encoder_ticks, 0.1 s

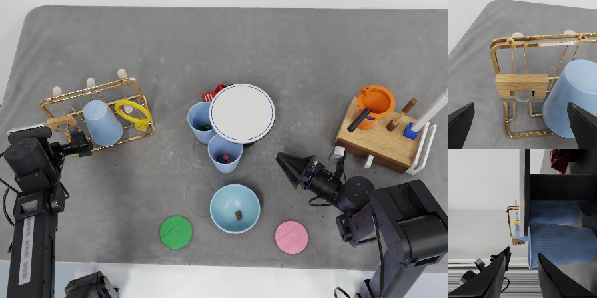R joints 15 107 17 93 -42 91, 315 -102 121, 56 83 0, 0 0 -100, 28. L joints 20 64 41 -8 5 3, 345 406 178, 82 21 -53, 24 -97 -1, 82. Camera -2 2 976, 37 3 -93, 2 -100 -2
2217,3263,2239,3102,1576,3082,28,2277,2778,2516,1957,2100,2086,82

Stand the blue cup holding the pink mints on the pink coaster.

2217,3263,2239,3102,1576,3082,28,2260,2781,2531,1940,2106,2091,56
